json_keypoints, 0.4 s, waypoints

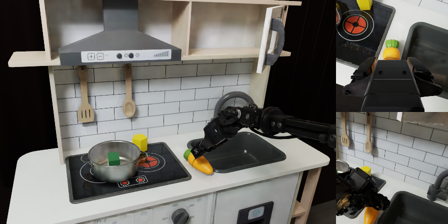R 295 0 67, 64 9 -76, 26 -96 10, 50. Camera -199 332 394, 84 -39 -37, -41 -91 4
{"arm": {"points": [218.1, -11.3, 158.9, 285.9, 33.2, 63.8, 304.0, -34.1, 71.0]}}

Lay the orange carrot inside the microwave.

{"arm": {"points": [236.2, -7.7, 113.3, 302.0, 37.1, 16.9, 320.7, -30.0, 23.9]}}
